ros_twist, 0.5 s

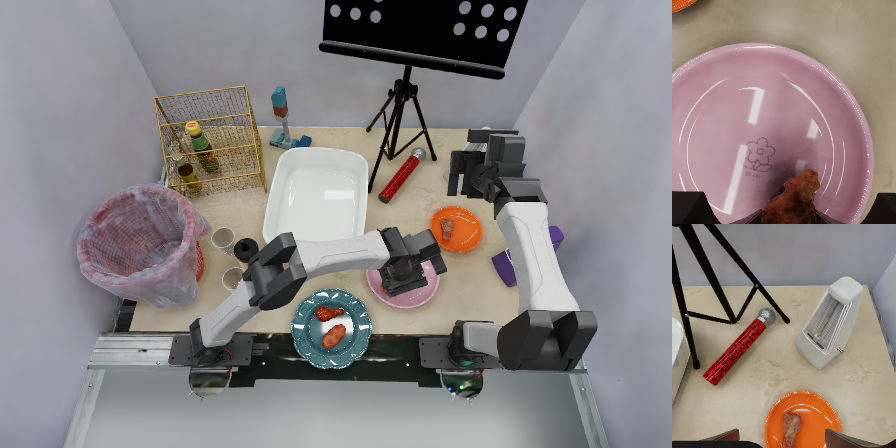R 341 -308 230, 75 1 -67, 0 -100 -1, 74. L 164 -138 29, 7 -27 -96, -96 -27 1, 41. Camera -169 -5 954, 49 1 -87, 1 -100 0

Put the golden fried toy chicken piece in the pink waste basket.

right_twist: {linear: {x: 0.000, y: 0.000, z: 0.000}, angular: {x: 0.00, y: 0.00, z: 0.00}}
right_gripper: {position: 0.074}
left_twist: {linear: {x: 0.021, y: 0.120, z: 0.120}, angular: {x: -0.06, y: -0.02, z: 0.26}}
left_gripper: {position: 0.000}
